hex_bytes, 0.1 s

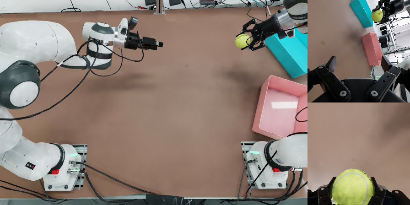R 421 794 592, -62 78 1, 32 27 -91, 68. L 13 773 557, 94 34 0, 31 -85 -42, 88. Camera 1024, -2 95 33, 100 2 0

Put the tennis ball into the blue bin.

91B85E7607B2891805AE0800800800800800800000
